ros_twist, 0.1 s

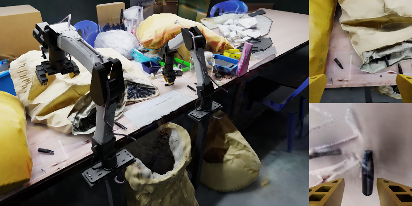R 374 -380 27, 1 0 -100, -95 32 -1, 41. L 273 346 321, 49 -2 -87, -4 -100 0, 94. Camera -607 595 736, 64 -55 -54, -65 -76 0

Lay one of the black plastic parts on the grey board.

right_twist: {linear: {x: 0.004, y: -0.001, z: 0.004}, angular: {x: -0.02, y: -0.03, z: 0.00}}
right_gripper: {position: 0.041}
left_twist: {linear: {x: 0.000, y: 0.000, z: 0.000}, angular: {x: 0.00, y: 0.00, z: 0.00}}
left_gripper: {position: 0.094}
